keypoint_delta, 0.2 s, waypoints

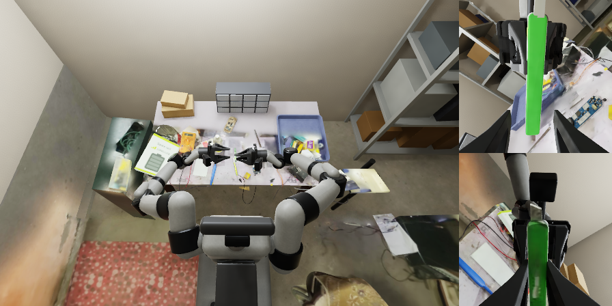R 22 1004 507, -100 4 -2, -4 -78 63, 15. L -21 1026 538, 100 0 -1, -1 76 -65, 38. Camera 1205, -1 89 46, 100 1 0

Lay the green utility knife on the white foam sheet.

R500500496498477515501502497 L500500500500497503500503497
